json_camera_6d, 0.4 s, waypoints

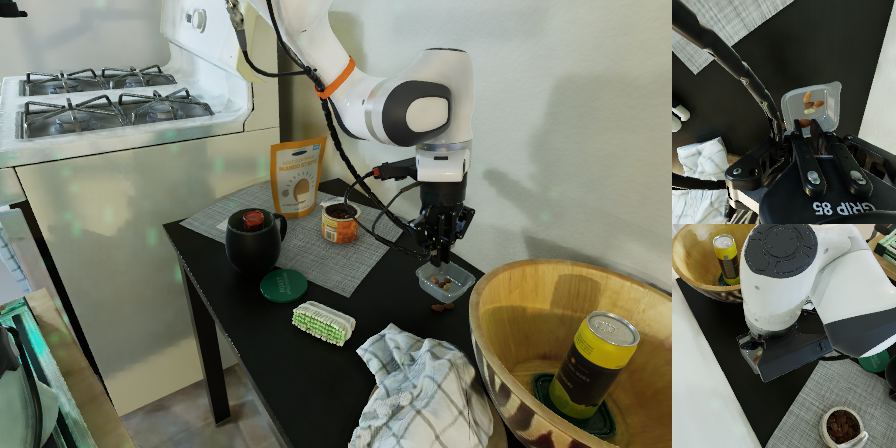R 189 61 713, 8 91 41, 89 -25 38, 20. Camera 502, 5 -84 -54
{"arm": {"position": [0.189, 0.061, 0.713], "rotation": [-0.451, -0.333, 0.828, 0.889, -0.248, 0.384], "gripper": 0.020}}

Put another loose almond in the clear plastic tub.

{"arm": {"position": [0.206, 0.082, 0.732], "rotation": [-0.518, -0.263, 0.814, 0.846, -0.299, 0.442], "gripper": 0.001}}
